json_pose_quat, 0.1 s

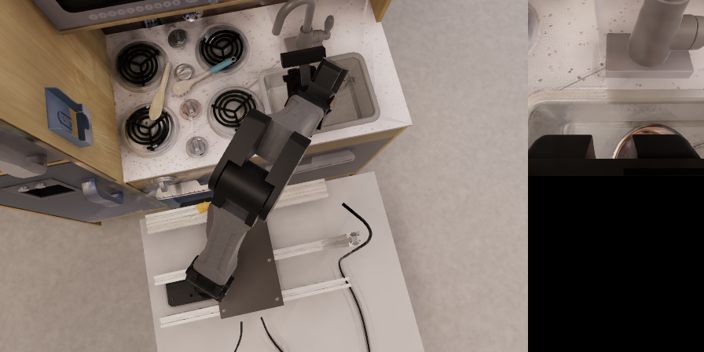R 388 -280 34, 69 -1 -72, -1 -100 1, 5. Camera 24 -116 901, 21 -4 -98, -20 -98 0
{"arm": {"position": [0.388, -0.280, 0.034], "rotation": [0.005, 0.927, -0.001, 0.375], "gripper": 0.005}}

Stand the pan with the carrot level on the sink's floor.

{"arm": {"position": [0.385, -0.274, 0.021], "rotation": [0.001, 0.931, -0.003, 0.365], "gripper": 0.000}}
